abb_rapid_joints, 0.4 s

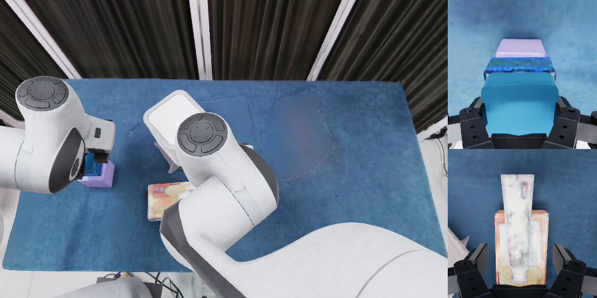R joints 25 -12 22 -151 4 141 78, 294 54 171, 3 -1 -100, -98 -19 -3, 64. L joints 24 -21 -7 -165 20 146 40, 334 384 157, -1 24 -97, -100 -10 -1, 56. Camera 123 14 864, 36 3 -93, 10 -100 0
T_ROB_R: MoveAbsJ [25.0,-11.6,22.5,-151.1,4.1,141.1,77.8], vmax, fine, tool0;
T_ROB_R: g_MoveTo 64.0;
T_ROB_L: MoveAbsJ [23.8,-20.7,-7.3,-164.5,19.6,145.9,40.0], vmax, fine, tool0;
T_ROB_L: g_MoveTo 55.6;

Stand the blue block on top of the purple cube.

T_ROB_R: MoveAbsJ [25.1,-7.5,22.7,-148.1,4.9,141.0,78.3], vmax, fine, tool0;
T_ROB_L: MoveAbsJ [24.6,-19.2,-6.6,-163.9,20.7,146.3,41.4], vmax, fine, tool0;
T_ROB_L: g_MoveTo 15.5;
